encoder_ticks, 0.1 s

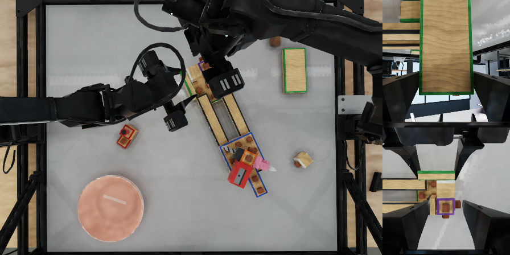R joints -22 121 119 -76 -11 135, 141 -24 177, -10 23 -97, 91 41 0, 44. L joints 9 103 46 25 -14 -8, 108 7 108, 36 -79 -50, 91 41 1, 63. Camera -5 -6 716, 1 1 -100, -1 -100 -1
1799,3429,3401,1181,1923,3579,44,2154,3220,2568,2334,1893,1960,63

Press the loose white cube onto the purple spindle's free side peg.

1799,3429,3414,1168,1926,3579,46,2154,3220,2568,2334,1893,1960,22
